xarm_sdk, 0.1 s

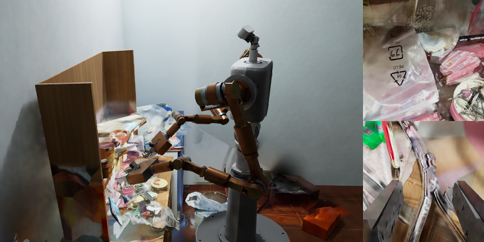R 508 58 44, 55 44 -71, 64 -77 3, 31. L 419 469 150, 93 2 -37, 1 -100 -1, 84. Camera -334 1658 920, 35 -87 -34, -93 -37 0
right.set_servo_cartesian([508.4, 57.7, 44.3, 177.9, -44.8, 41.2])
right.set_gripper_position(313)
left.set_servo_cartesian([419.1, 468.7, 150.5, -178.7, -68.4, -0.5])
left.set_gripper_position(848)

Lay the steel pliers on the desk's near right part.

right.set_servo_cartesian([510.7, 58.3, 43.3, 178.0, -44.9, 41.2])
right.set_gripper_position(318)
left.set_servo_cartesian([419.2, 468.9, 150.5, -178.5, -68.5, -0.6])
